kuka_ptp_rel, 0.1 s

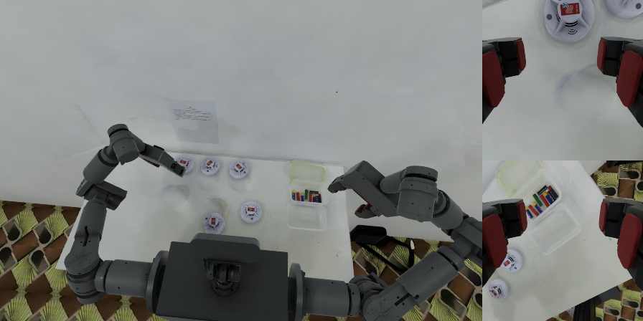R joints 32 44 39 -108 -58 -130 -64, 353 -401 281, 30 2 -95, -60 -77 -21, 106. L joints -153 -72 129 -105 -54 120 -38, 526 333 98, 28 -12 -95, -38 -93 1, 106. Camera -135 -40 1271, 53 4 -85, 9 -100 1

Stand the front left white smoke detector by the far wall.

R: PTP_REL {A1 -0.62, A2 2.40, A3 -1.64, A4 0.50, A5 -1.53, A6 2.92, A7 -3.75}
